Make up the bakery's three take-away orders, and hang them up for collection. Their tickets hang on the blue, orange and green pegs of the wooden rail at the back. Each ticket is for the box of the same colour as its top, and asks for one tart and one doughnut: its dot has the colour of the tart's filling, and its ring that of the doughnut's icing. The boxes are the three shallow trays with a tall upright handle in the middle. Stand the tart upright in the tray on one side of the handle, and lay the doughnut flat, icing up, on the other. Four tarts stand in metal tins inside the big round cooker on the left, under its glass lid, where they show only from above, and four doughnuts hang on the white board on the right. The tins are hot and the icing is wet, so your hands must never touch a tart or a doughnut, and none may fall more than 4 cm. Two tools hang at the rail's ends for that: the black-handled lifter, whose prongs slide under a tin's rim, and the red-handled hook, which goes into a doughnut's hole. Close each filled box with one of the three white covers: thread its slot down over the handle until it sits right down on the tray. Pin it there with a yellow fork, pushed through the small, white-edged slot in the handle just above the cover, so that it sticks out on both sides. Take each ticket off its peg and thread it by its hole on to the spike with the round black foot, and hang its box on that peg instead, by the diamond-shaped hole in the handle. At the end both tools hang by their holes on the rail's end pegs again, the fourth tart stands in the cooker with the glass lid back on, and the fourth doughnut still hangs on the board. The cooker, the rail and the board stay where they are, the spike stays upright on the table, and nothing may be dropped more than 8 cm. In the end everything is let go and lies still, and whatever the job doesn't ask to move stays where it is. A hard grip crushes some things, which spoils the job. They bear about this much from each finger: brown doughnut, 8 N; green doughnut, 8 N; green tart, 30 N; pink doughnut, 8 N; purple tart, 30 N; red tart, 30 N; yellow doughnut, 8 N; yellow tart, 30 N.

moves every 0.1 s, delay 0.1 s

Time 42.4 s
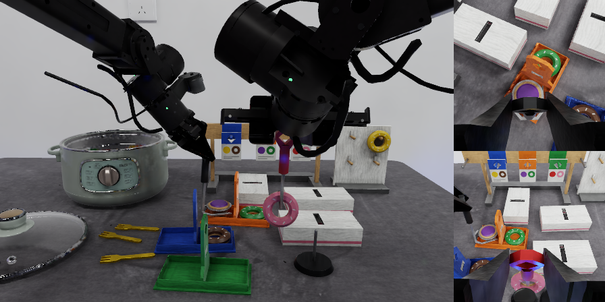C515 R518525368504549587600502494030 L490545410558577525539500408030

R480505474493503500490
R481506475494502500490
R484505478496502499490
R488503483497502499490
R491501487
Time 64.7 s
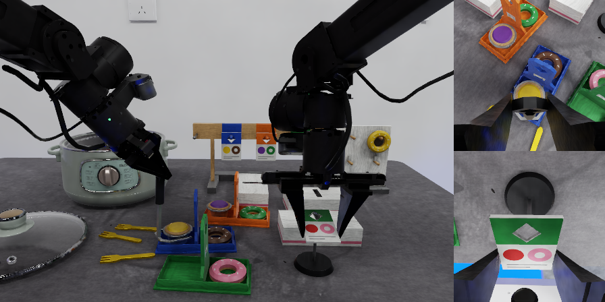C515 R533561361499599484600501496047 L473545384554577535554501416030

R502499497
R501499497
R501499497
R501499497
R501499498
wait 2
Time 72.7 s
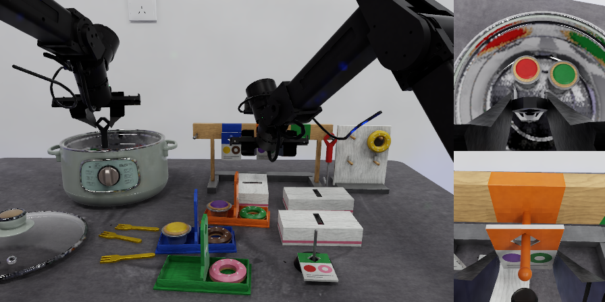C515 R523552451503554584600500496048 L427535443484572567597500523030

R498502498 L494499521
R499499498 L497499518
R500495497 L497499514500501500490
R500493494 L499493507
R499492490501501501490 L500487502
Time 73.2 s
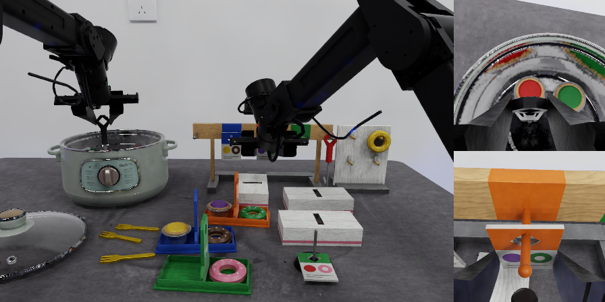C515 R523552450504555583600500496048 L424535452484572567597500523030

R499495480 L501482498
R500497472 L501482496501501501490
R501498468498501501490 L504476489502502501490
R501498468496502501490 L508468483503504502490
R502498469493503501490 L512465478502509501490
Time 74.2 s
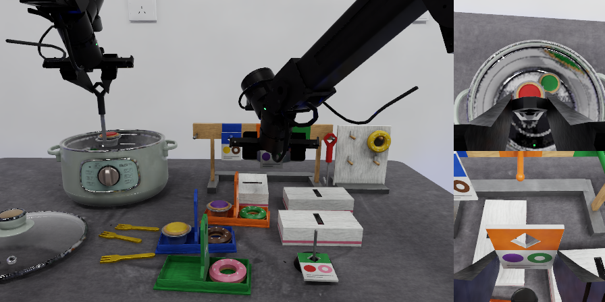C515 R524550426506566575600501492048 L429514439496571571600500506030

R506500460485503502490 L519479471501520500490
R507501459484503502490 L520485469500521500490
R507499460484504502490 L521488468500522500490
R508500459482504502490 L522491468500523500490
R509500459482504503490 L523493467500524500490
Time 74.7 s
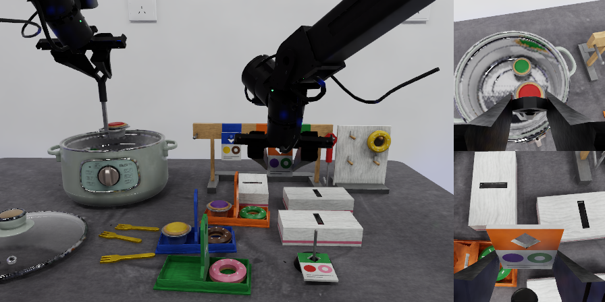C515 R526550408506582557599501487048 L436506425517570569597499477030

R509500459482504503490 L523496466501524500490
R508501459482504503490 L523497466501524500490
R509502459481504503490 L524499466501524500490
R509502459481505503490 L525501466501524499490
R510504459481505503490 L526504466501524499490
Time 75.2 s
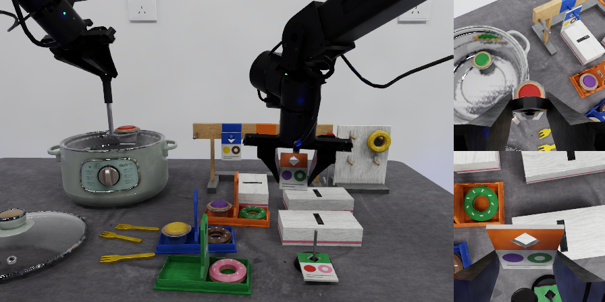C515 R529551390504595531598502480048 L445506410539571559584500446030

R510505460482505503490 L526505466501523499490
R508508460483505503490 L524506466501522500490
R506510461483505503490 L523507466501521500490
R503513463485504503490 L523509467501521499490
R502515464486504503490 L523510467501520499490
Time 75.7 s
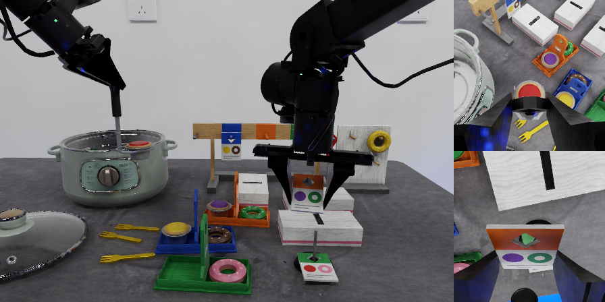C515 R531555373500600505596502473048 L454510395554571545563501423030

R501517468489503502490 L523511467501519499490
R501519471491502501490 L522511467501518498490
R501512483495501500490 L523513468501518498490
R501503493 L524514468501517498490
R501499498 L521511472502515498490
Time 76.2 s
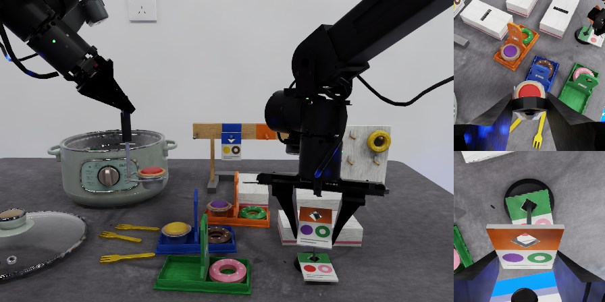C515 R531563362497600492596500470048 L462518381563572529542501409030

R501499497 L520511473502513497490
R501499497 L519511474501511497490
R501499496 L518510476500510497490
R501499497 L515506482501508497490
R501499497 L512504485500507497490
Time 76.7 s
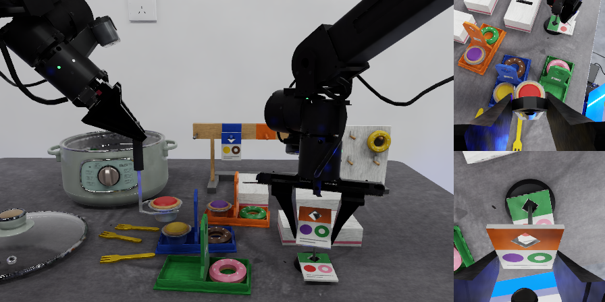C515 R531563362497600492595500470048 L469526369566572520527501404030

R501500498 L510503486500506498490
L509502487500505498490
L508501488500504498490
L507501491500503498490
L506501491499503498490
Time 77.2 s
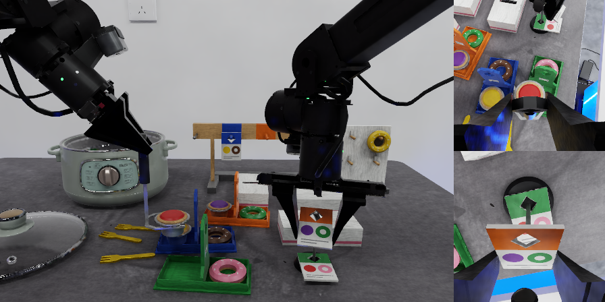C515 R531563361497600491595500470048 L472529365567572516521502402030

L506501491499503498490
L506501491499503498490
L505500493
L504498495
L503496496
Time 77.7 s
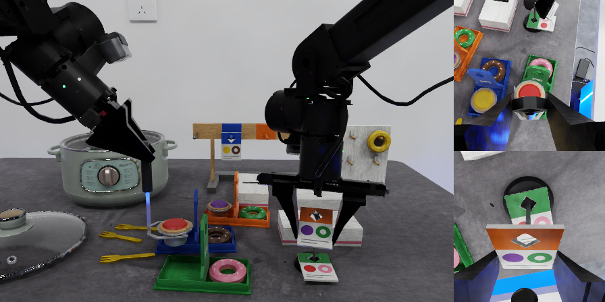C515 R531563361497600491595500470048 L473531362568573514519501402030

L503496496
L502497496
L502497496
L502497497
L502498497
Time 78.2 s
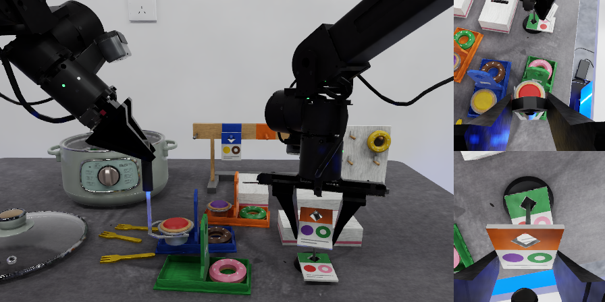C515 R531563361497600491595500470048 L473531362568572514519501402030

L501499498
hold
hold
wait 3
R500508502502502502490 L502506501501499501490
R500517504503503503490 L503513503
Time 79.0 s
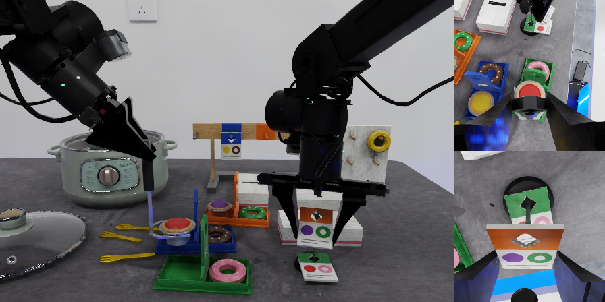C515 R531563361497600491595500470048 L474530361569571513518500402030

R499523505503503502490 L504521504501499503490
R498526506 L505527505501498504490
R499521504 L505524504501499505490
R500515503 L504519504501499505490
R500506502500500500490 L505515503500499504490
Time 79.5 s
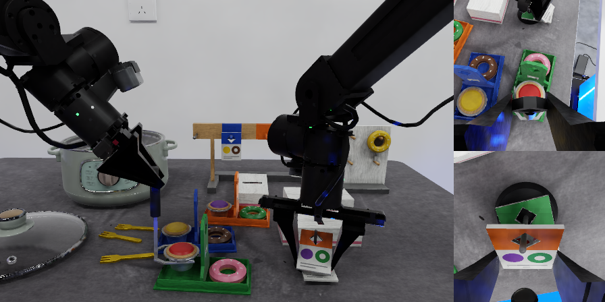C515 R531573361495600493594502467048 L476540361565575512518500402030

R500503501 L505514501500500504490
R500501502500500500514 L503508502
R500500502500500500513 L500503503
R500499501500500500510 L498502503
R501499501 L498502502
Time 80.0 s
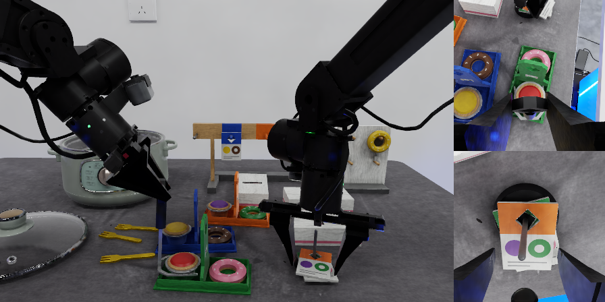C515 R532574361496600493594502467058 L478544361563577511517500401030

R502489501 L498502502
R503480502500500499500 L498502502
R503469507505499497500 L499501502
R503466510509498495500
R499467519514496494500
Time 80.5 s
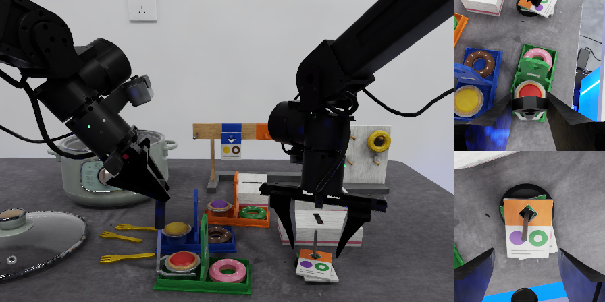C515 R532566363497600496595502468059 L478545361563577512518500402030

R495472526516495494500
R491478532517495495500
R489481535518495495500
R488484537518495495500
R487484538518495496500
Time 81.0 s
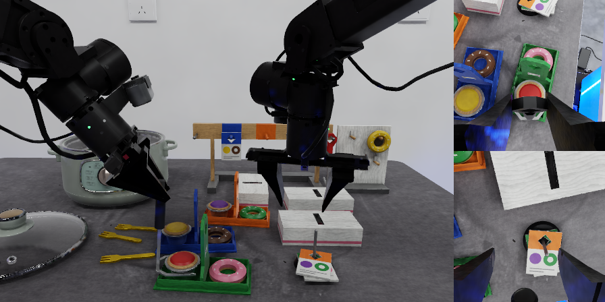C515 R528554375504598520597501475059 L478545361562577512518501402030

R486486539517496496500
R485487540517496496500
R485489539517496496500
R485489539517495497500
R484490539516495497500
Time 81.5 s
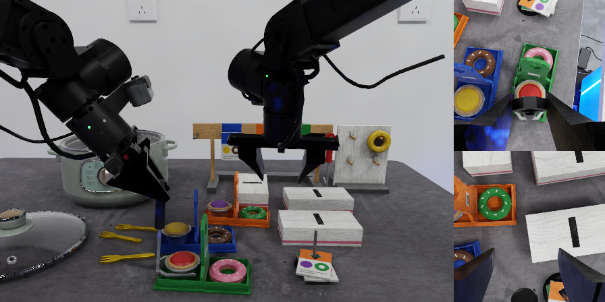C515 R522549392508590544598500481059 L478545361562577512518501402030

R484491539516496498500
R485492539516496498500
R485493539516496498500
R484493540515497499500
R485493540515497499500
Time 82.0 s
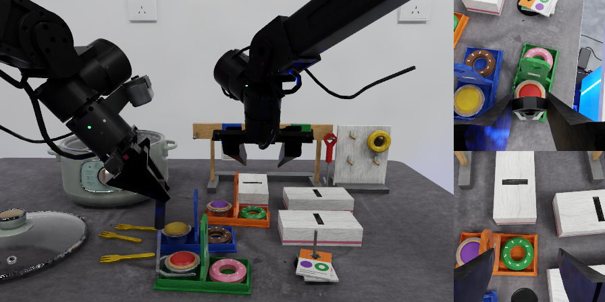C515 R515547408508578562599500488059 L478545361562577512518501402030

R485494539514497499500
R485495539514497499500
R484495539513498499500
R485495539512498500500
R490496526508499500500
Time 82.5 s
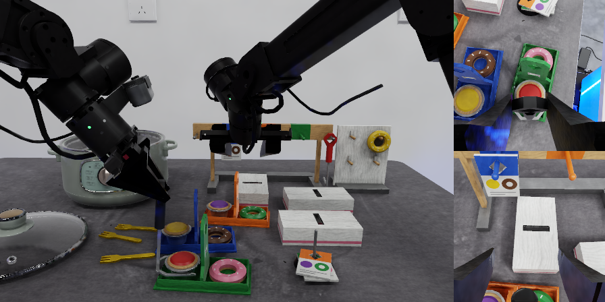C515 R508546425506565576600500493059 L478545361562577512518501402030

R492497522507499500500
R491498522507499500500
R491499524507499500500
R495499517505500500500
R496498514504500500500
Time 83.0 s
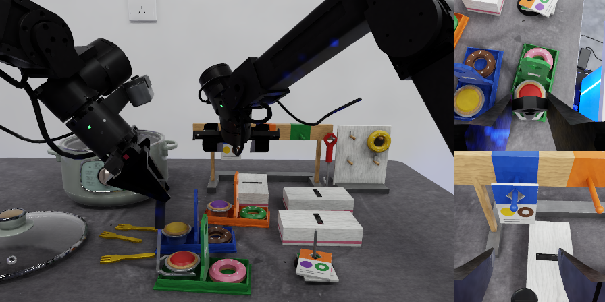C515 R505546434504558581600500495059 L478545361562577512518501402030

R496498513503500500500
R496500513
R497501512503500500500
R497501511
R496500511
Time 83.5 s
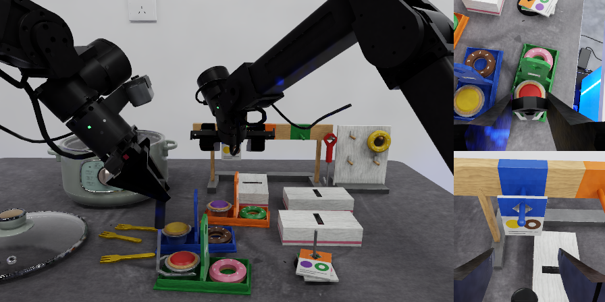C515 R503547439504556583600500496059 L478545361562577512518501402030

R496500511503500501500
R498501508
R499501506
R499498505
R499498504
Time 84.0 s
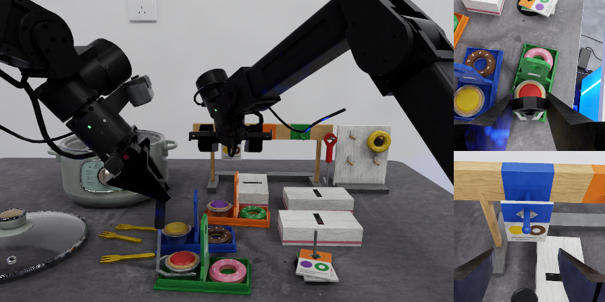C515 R502547441503555583600500496059 L478545361562577512518501402030

R499499504
R500500504
R500500503
hold
hold
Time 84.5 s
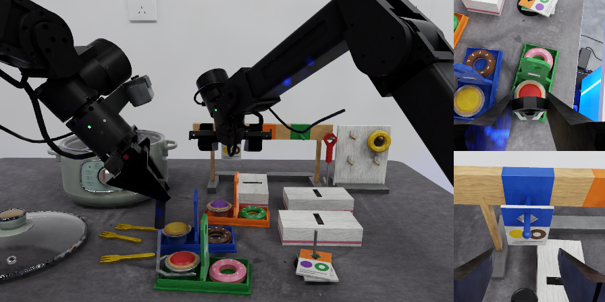C515 R502547442503554584600500496059 L478545361562577512518501402030

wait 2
R499504507500499500500
R498509513499499500500
R499514519
R500516521 L500501499
R501513516 L494500495499501500490
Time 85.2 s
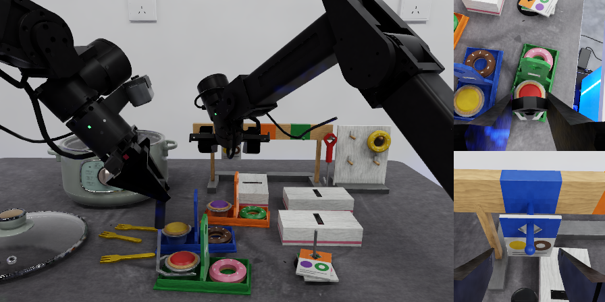C515 R501550448503554584600501496059 L478545361562577512518501402030

R502510510 L487499492
R500504504499499499460 L483500491
R499501501499499499460 L482502492
R499501499499500500460 L485501493
R499502499499500500460 L487500493
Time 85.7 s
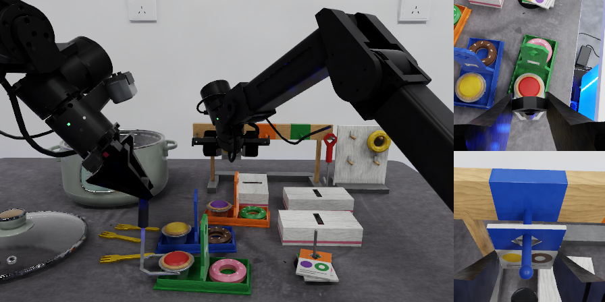C515 R502552452503554584600500496048 L471543360562577513519501402030

R500502499499500500460 L490494494499502497490
R500502499 L493488495499501496490
R500497498 L493480498499496496490
R500493498 L491474502500492496490
R500492493501500501490 L490477514501485496490
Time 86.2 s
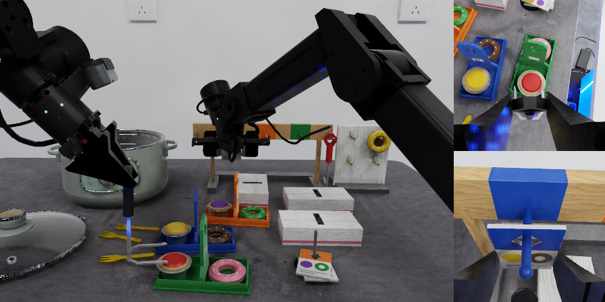C515 R502553452503555583600500496048 L467538360564575515521502402030

R499491490502501501490 L490482524502481496490
R498493480 L492490532502478497490
R499496471501501501490 L493495536501476497490
R501495467497502501490 L496499538501476496490
R503493467493503501490 L499500539502477495490
